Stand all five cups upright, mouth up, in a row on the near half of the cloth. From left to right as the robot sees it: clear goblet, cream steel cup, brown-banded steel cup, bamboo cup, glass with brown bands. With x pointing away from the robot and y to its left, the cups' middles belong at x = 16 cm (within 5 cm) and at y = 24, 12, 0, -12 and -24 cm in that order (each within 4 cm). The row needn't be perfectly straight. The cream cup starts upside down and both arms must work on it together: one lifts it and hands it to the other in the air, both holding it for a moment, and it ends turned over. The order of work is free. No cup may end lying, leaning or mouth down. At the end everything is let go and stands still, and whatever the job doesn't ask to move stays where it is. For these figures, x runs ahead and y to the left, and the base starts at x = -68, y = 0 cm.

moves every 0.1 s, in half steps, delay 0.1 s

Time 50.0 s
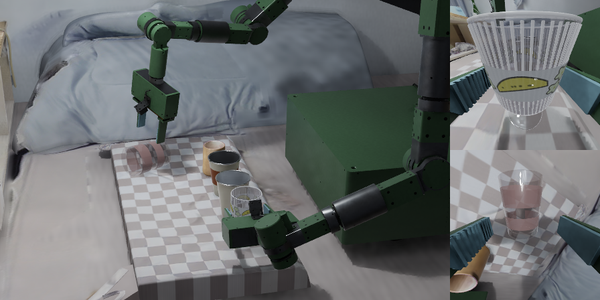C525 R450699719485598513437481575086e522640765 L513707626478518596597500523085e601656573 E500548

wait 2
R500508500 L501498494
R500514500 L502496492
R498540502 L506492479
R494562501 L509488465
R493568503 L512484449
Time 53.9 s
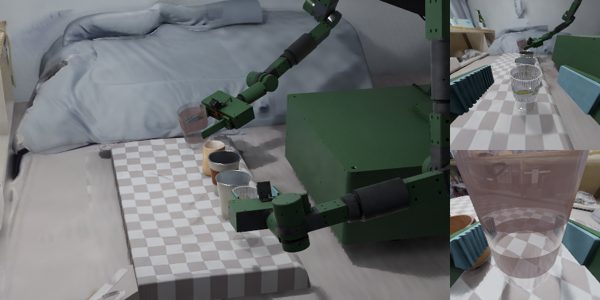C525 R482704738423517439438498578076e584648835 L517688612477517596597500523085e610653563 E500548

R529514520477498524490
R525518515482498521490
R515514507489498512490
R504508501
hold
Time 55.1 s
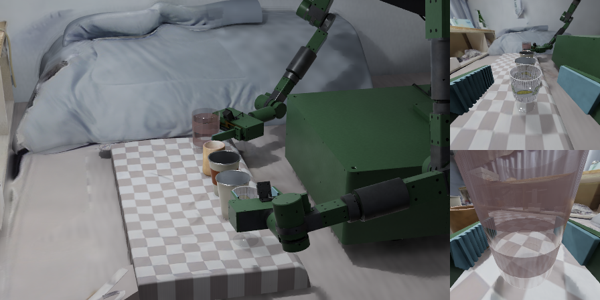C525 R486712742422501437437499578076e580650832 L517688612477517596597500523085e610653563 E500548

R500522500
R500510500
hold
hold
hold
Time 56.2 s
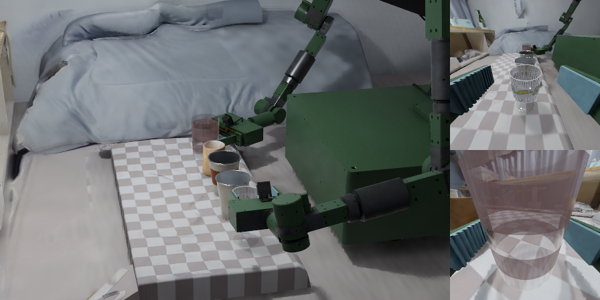C525 R486713741422500437437499577087e580651831 L517688612477517596597500523085e610653563 E500548

hold
R504500503
R507500505
R523496519
R536492532
R552490543
R563486551
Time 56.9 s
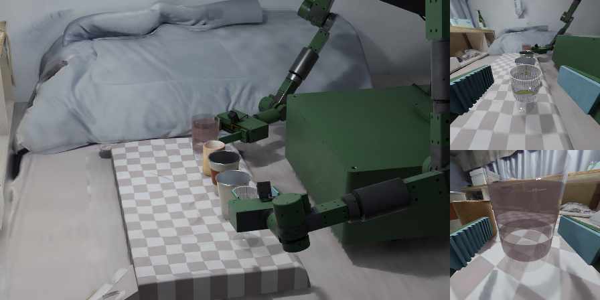C525 R495710748423500436436499577087e584646838 L517688612477517596597500523085e610653563 E500548

R542446535
R517406516
R501398504
R496412499e529466536
R496450499e521482516
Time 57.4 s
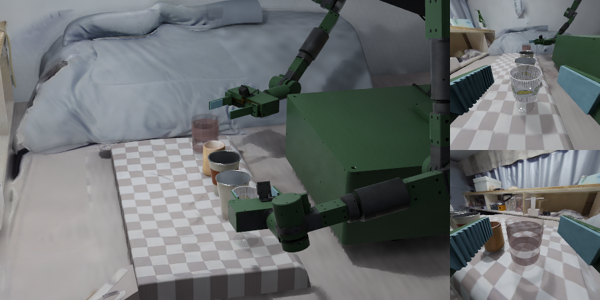C525 R497690751422499437437499578087e591639848 L517688612477517596597500523085e610653563 E500548

R502482502
hold
hold
hold
hold
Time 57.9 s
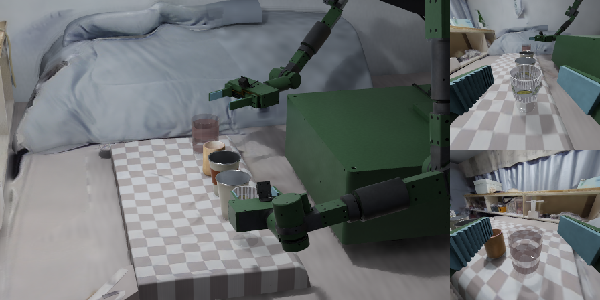C525 R498687751422499437437499578087e594637850 L517688612477517596597500523085e610653563 E500548

hold
hold
hold
hold
hold
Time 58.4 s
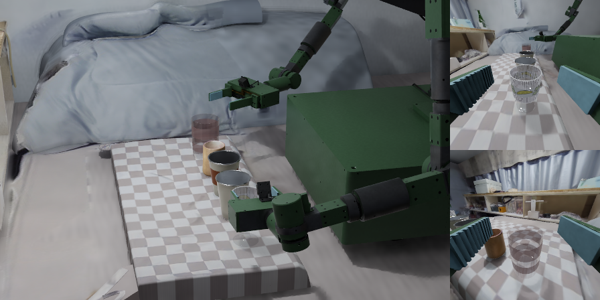C525 R498687751422499437437499578087e594637850 L517688612477517596597500523085e610653563 E500548

hold
hold
hold
hold
hold
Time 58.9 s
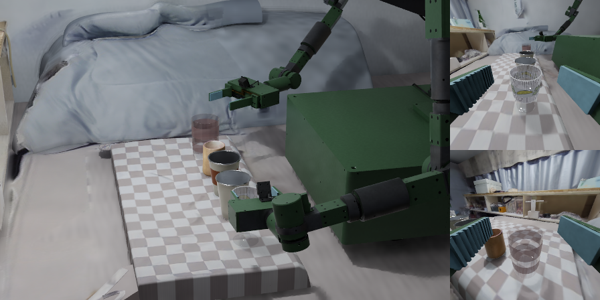C525 R498687751422499437437499578087e594637850 L517688612477517596597500523085e610653563 E500548

done
